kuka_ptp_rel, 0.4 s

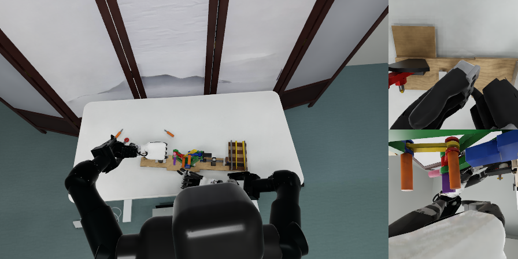R joints 51 -14 -15 82 62 17 4, 335 62 97, 58 69 43, 3 51 -86, 23, tips -18 140 185, -14 180 189, -25 143 149, -46 148 144, -68 151 138. L joints -83 28 34 -59 120 42 -31, 426 160 56, 0 2 -100, -10 -99 -2, 19, tips 45 121 189, 45 181 194, 49 130 149, 69 135 140, 89 138 130. Camera -7 12 1143, 47 -3 -88, -7 -100 0

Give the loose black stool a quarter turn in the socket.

R: GRIP(27.5)
L: PTP_REL {A1 -0.18, A2 0.15, A3 0.06, A4 -0.53, A5 0.20, A6 -0.20, A7 0.47}
L: GRIP(33.4)
L: SET_thumb({thumb_x -0.2, thumb_y -2.1, thumb_z 0.2})
L: SET_index({index_x -0.6, index_y 3.9, index_z -0.3})
